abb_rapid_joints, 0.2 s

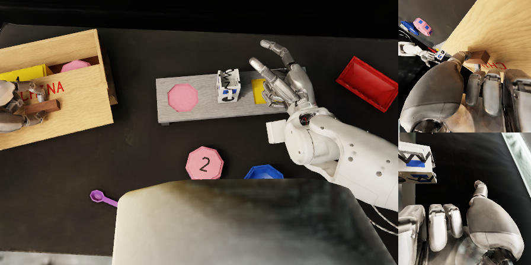R joints 65 -43 -2 87 -4 -30 24, 538 -62 165, 43 90 12, -74 27 62, 95, tips -68 -36 200, -71 -149 200, -28 -75 100, -8 -78 93, 10 -86 82. L joints 76 -88 -9 92 -76 -8 12, 419 397 115, 16 -48 -86, 95 31 0, 17, tips -44 83 193, -44 110 194, -26 77 97, -6 79 93, 13 86 84. Camera 175 37 783, 30 2 -96, 6 -100 0
T_ROB_R: MoveAbsJ [65.2,-42.7,-1.9,87.3,-4.0,-29.7,23.8], vmax, fine, tool0;
T_ROB_R: g_MoveTo 95.0;
T_ROB_R: Set_thumb [-68.5,-35.8,199.8];
T_ROB_R: Set_index [-71.4,-149.4,199.6];
T_ROB_R: Set_middle [-28.3,-74.8,99.6];
T_ROB_R: Set_ring [-8.3,-77.8,93.4];
T_ROB_R: Set_little [9.9,-85.7,81.7];
T_ROB_L: MoveAbsJ [76.0,-87.8,-9.0,92.4,-75.5,-7.6,12.0], vmax, fine, tool0;
T_ROB_L: g_MoveTo 17.1;
T_ROB_L: Set_thumb [-44.0,82.5,192.9];
T_ROB_L: Set_index [-43.9,109.5,193.8];
T_ROB_L: Set_middle [-26.0,77.3,97.3];
T_ROB_L: Set_ring [-5.5,79.4,93.0];
T_ROB_L: Set_little [13.1,86.4,83.8];

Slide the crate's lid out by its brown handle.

T_ROB_L: MoveAbsJ [74.9,-92.3,-10.0,98.6,-76.8,-9.5,10.8], vmax, fine, tool0;
T_ROB_L: g_MoveTo 0.0;
T_ROB_L: Set_thumb [-43.8,82.5,192.8];
T_ROB_L: Set_index [-43.8,109.4,193.7];
